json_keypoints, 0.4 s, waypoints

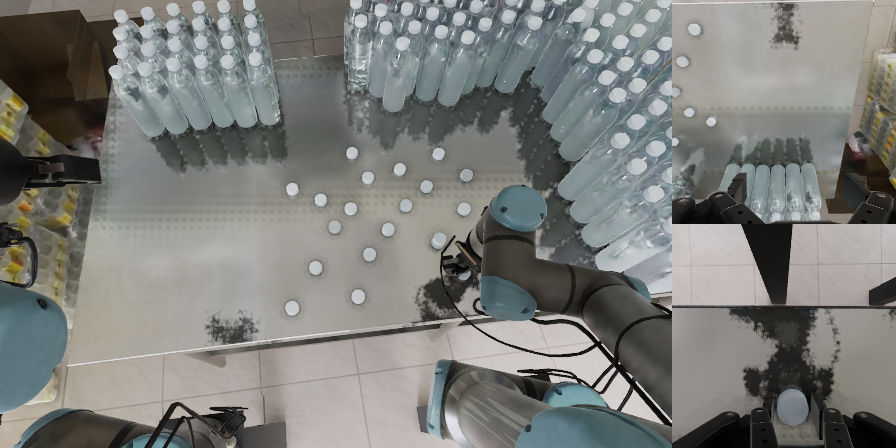R 300 -266 15, 0 0 -100, 0 100 0, 37. L 373 363 413, 47 0 -88, 1 100 0, 87. Camera 55 27 866, 42 -3 -91, -11 -99 -2
{"right": {"points": [300.5, -266.4, 134.6, 300.2, -294.3, 14.5, 300.1, -237.6, 14.7]}, "left": {"points": [317.4, 363.2, 519.5, 373.8, 416.4, 413.5, 372.8, 309.4, 413.2]}}

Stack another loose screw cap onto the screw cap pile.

{"right": {"points": [300.5, -266.3, 152.4, 299.8, -283.6, 32.3, 299.8, -248.2, 32.5]}}
